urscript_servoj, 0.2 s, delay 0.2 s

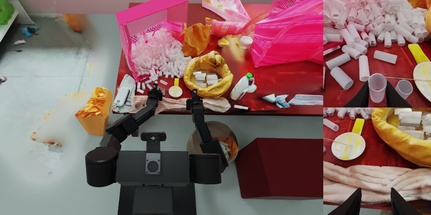R joints -17 22 18 -104 -20 -18 63, 501 -224 126, 76 6 -65, 8 -100 0, 38. L joints 41 -5 -60 64 43 36 -13, 625 7 76, 92 -17 -36, -17 -98 2, 21. Camera -144 -30 1198, 48 0 -88, 2 -100 0
servoj([-0.2960, 0.3861, 0.3194, -1.8076, -0.3538, -0.3081, 1.1067]) # right
rq_move(159) # right
servoj([0.7153, -0.0953, -1.0457, 1.1112, 0.7457, 0.6356, -0.2330]) # left
rq_move(203) # left

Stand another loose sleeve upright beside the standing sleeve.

rq_move(158) # right
servoj([0.7105, -0.1006, -1.0531, 1.0975, 0.7440, 0.6361, -0.2362]) # left
rq_move(211) # left
